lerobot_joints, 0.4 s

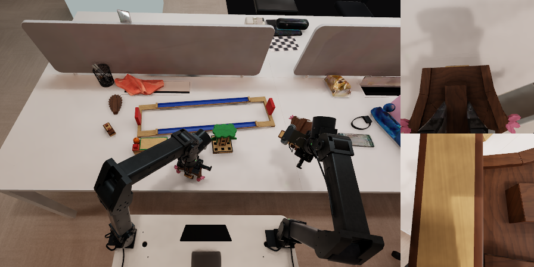R joints -9 72 72 -59 8 -69, 299 -377 203, 46 -22 -86, 71 -49 51, 31. L joints -43 102 82 -63 -4 -22, 256 62 89, 10 -4 -99, -38 -93 0, 22. Camera -93 41 915, 53 -2 -85, 0 -100 2
{"right_j1.pos": -9.4, "right_j2.pos": 71.5, "right_j3.pos": 72.2, "right_j4.pos": -59.3, "right_j5.pos": 7.9, "right_j6.pos": -68.6, "right_grip.pos": 36, "left_j1.pos": -43.0, "left_j2.pos": 102.1, "left_j3.pos": 81.6, "left_j4.pos": -62.6, "left_j5.pos": -3.6, "left_j6.pos": -22.2, "left_grip.pos": 25}

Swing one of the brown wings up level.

{"right_j1.pos": -9.4, "right_j2.pos": 71.5, "right_j3.pos": 72.2, "right_j4.pos": -59.3, "right_j5.pos": 7.9, "right_j6.pos": -68.6, "right_grip.pos": 0, "left_j1.pos": -44.8, "left_j2.pos": 96.1, "left_j3.pos": 68.9, "left_j4.pos": -46.0, "left_j5.pos": -8.4, "left_j6.pos": -23.5, "left_grip.pos": 0}
